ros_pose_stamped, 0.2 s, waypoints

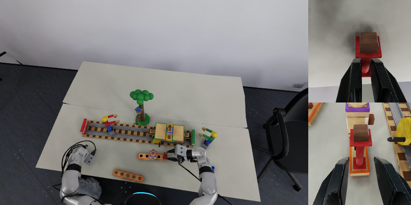R 311 -92 54, 0 88 -47, 100 -1 -1, 30. L 289 409 13, 20 46 -87, -92 39 -1, 9. Camera 49 -21 1073, 49 3 -87, 9 -100 1
right_pose: {position: {x: 0.3111, y: -0.0917, z: 0.0541}, orientation: {x: -0.611, y: -0.601, z: -0.363, w: 0.365}}
right_gripper: {position: 0.0299}
left_pose: {position: {x: 0.2893, y: 0.4086, z: 0.0133}, orientation: {x: -0.534, y: 0.805, z: 0.140, w: 0.217}}
left_gripper: {position: 0.0092}

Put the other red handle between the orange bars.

right_pose: {position: {x: 0.3099, y: -0.0977, z: 0.0581}, orientation: {x: -0.608, y: -0.604, z: -0.362, w: 0.367}}
right_gripper: {position: 0.0297}
left_pose: {position: {x: 0.2872, y: 0.4115, z: 0.0144}, orientation: {x: -0.536, y: 0.803, z: 0.141, w: 0.217}}
left_gripper: {position: 0.0000}
